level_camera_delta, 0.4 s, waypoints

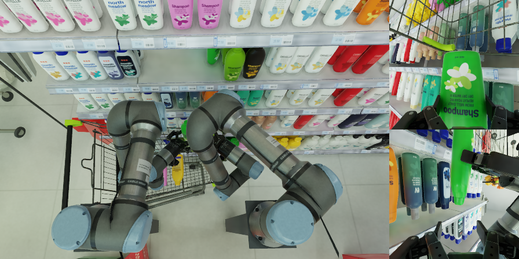R 19 1069 416, -78 0 63, -63 0 -78, 65. L -46 1204 453, 59 29 75, -81 13 58, 75. Camera 948, -1 93 37, 100 1 0

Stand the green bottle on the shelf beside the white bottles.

R500500500500500500501 L499495504504501500460
